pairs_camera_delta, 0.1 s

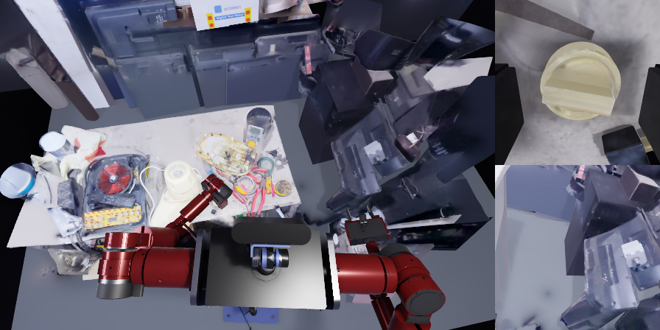R 482 200 1173, 1 -66 75, 95 -22 -20, 78. L -164 190 1427, -1 46 89, 68 65 -33, 52. Camera 1392, 1 -46 -89

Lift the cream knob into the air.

R: grip=-1 | L: position x=+0 y=+4 z=+8 rotation rx=+0.0 ry=-0.2 rz=-0.1 grip=+1
